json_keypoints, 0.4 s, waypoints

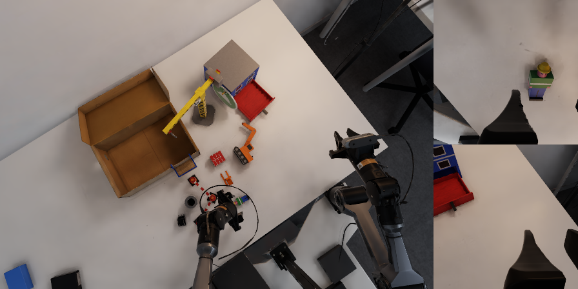R 191 -367 216, 73 -32 -61, -36 -93 6, 34. L 186 40 58, -8 -41 -91, 99 -15 -2, 58. Camera 270 65 1088, 13 -9 -99, -56 -83 0
{"right": {"points": [104.4, -328.2, 289.3, 201.3, -341.7, 214.8, 181.5, -392.2, 218.0]}, "left": {"points": [195.3, 89.1, 166.9, 224.6, 34.2, 57.2, 147.8, 45.5, 58.5]}}

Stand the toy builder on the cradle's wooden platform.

{"right": {"points": [104.5, -328.0, 289.3, 201.4, -341.6, 214.8, 181.5, -392.1, 218.0]}, "left": {"points": [193.2, 69.2, 123.4, 215.8, 15.6, 14.3, 156.4, 24.4, 14.1]}}
